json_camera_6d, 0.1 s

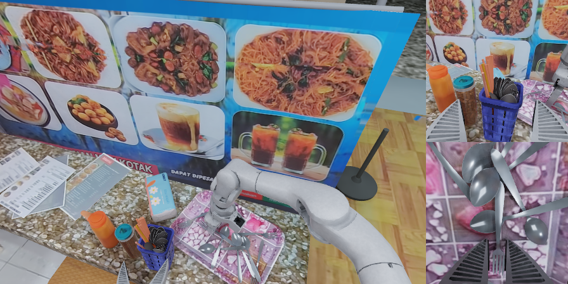R 6 348 1068, -12 62 77, -60 58 -56, 28. L -205 373 812, -3 -39 92, 100 -6 1, 119. Camera 1029, -3 -71 -70
{"right": {"position": [0.006, 0.348, 1.068], "rotation": [0.793, 0.527, -0.308, -0.599, 0.577, -0.556], "gripper": 0.028}, "left": {"position": [-0.205, 0.373, 0.812], "rotation": [-0.052, -0.917, -0.395, 0.998, -0.061, 0.010], "gripper": 0.119}}

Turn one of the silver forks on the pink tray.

{"right": {"position": [0.006, 0.350, 1.068], "rotation": [0.787, 0.526, -0.321, -0.607, 0.571, -0.552], "gripper": 0.000}, "left": {"position": [-0.205, 0.373, 0.812], "rotation": [-0.052, -0.917, -0.395, 0.998, -0.061, 0.010], "gripper": 0.119}}
